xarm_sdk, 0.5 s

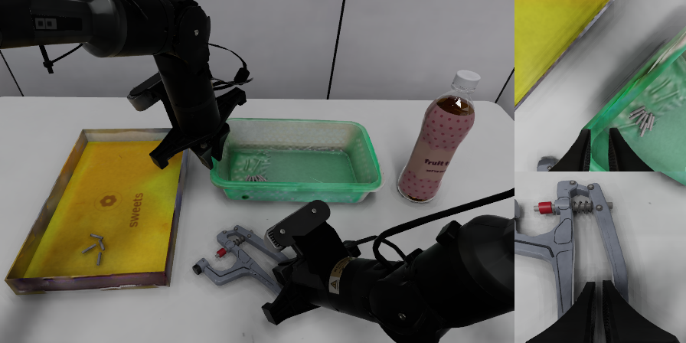R 271 -38 15, 53 45 -72, 64 -77 0, 4. L 426 74 91, 18 -9 -98, 72 -66 20, 12. Camera 15 2 445, 73 0 -68, 1 -100 1
right.set_servo_cartesian([270.7, -37.8, 15.1, -179.7, -44.0, 39.5])
right.set_gripper_position(36)
left.set_servo_cartesian([425.8, 73.7, 90.6, 168.6, -3.2, 48.0])
left.set_gripper_position(101)

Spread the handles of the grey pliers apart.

right.set_servo_cartesian([275.7, -46.0, 15.5, -179.7, -43.9, 42.9])
right.set_gripper_position(379)
left.set_servo_cartesian([394.3, 138.5, 97.0, 171.7, -1.8, 55.5])
left.set_gripper_position(92)
